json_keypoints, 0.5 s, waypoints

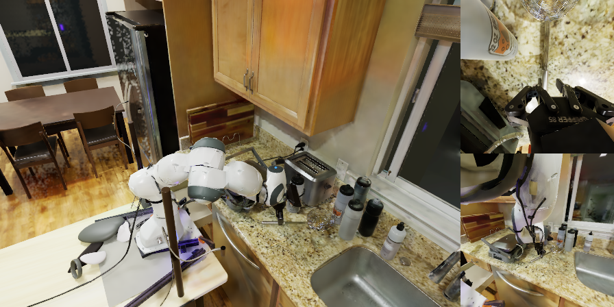R 506 -215 40, 16 -4 -99, -54 -84 -5, 39. Camera -223 -925 1085, 44 72 -54, 85 -52 0
{"arm": {"points": [487.2, -210.1, 158.7, 522.1, -190.1, 41.8, 490.1, -240.2, 38.8]}}

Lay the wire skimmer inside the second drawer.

{"arm": {"points": [496.3, -209.8, 133.2, 535.1, -187.4, 18.0, 503.2, -237.2, 12.8]}}
